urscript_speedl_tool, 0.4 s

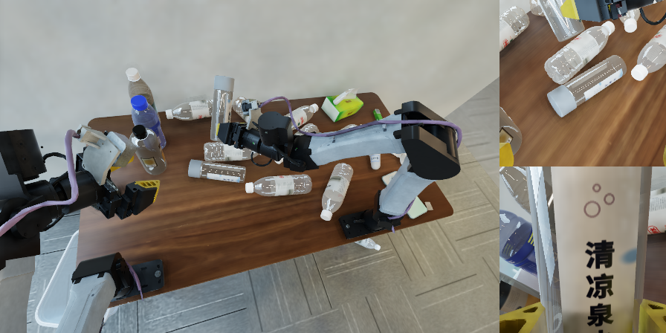R -1 527 410, -77 30 56, 62 58 54, 42. L -158 418 201, 58 53 62, 75 -6 -66, 79. Camera 687, 12 87 48, 99 -13 0

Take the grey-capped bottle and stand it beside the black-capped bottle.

speedl(in_tool([-0.063, -0.097, 0.007, 0.58, -0.01, -0.42]), a=5) # right
rq_move(158) # right
speedl(in_tool([0.000, 0.000, 0.000, 0.00, 0.00, 0.00]), a=5) # left
rq_move(41) # left
